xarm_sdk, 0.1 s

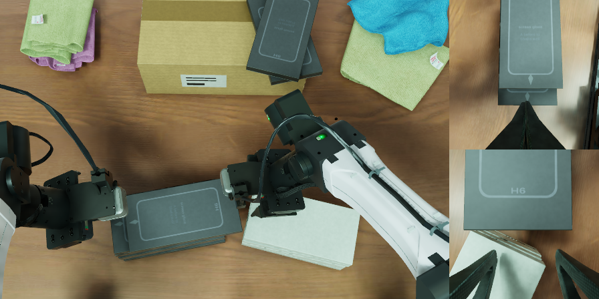R 239 -36 111, -8 47 -88, 98 19 2, 59. L 194 202 165, 10 -51 -86, -98 -18 -1, 0. Camera 32 11 904, 35 0 -94, 0 -100 0
right.set_servo_cartesian([239.5, -36.2, 110.7, 178.8, -28.4, 101.6])
right.set_gripper_position(555)
left.set_servo_cartesian([193.7, 202.4, 164.9, -179.4, -31.2, -80.1])
left.set_gripper_position(0)

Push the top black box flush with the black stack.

right.set_servo_cartesian([241.2, -32.1, 111.0, 179.1, -28.3, 100.9])
right.set_gripper_position(565)
left.set_servo_cartesian([193.7, 202.3, 165.0, -179.4, -31.2, -80.1])
